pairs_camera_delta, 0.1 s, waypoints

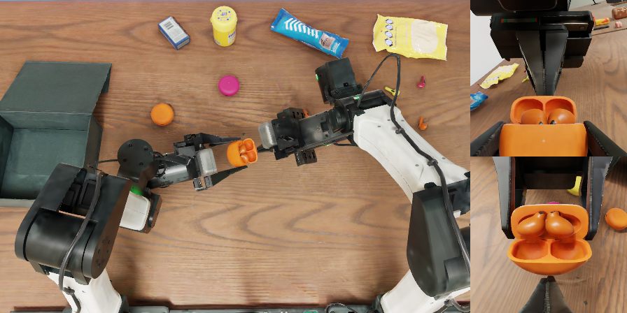R 50 -15 823, -82 26 51, -25 -96 10, 0. L 4 -4 805, 97 -22 9, 23 97 -7, 49. Camera 906, 1 -33 -94

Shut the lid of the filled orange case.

R: position x=-5 y=-2 z=-5 rotation rx=-0.5 ry=-3.1 rz=+0.5 | L: position x=+0 y=+0 z=+0 rotation rx=+0.2 ry=+0.2 rz=-0.3 grip=-11
